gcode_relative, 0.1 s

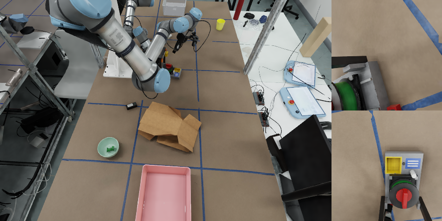R 407 -37 198, -38 6 -92, -18 -98 1, 1. L 293 1 26, 54 -35 -76, -64 42 -65, 0. Camera 413 -1115 1010, -4 57 -82, 100 6 0

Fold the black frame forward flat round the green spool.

T1 G91 G1 X-22.0 Y1.8 Z4.4 A-0.3 B-1.5 C-0.1 S0.5
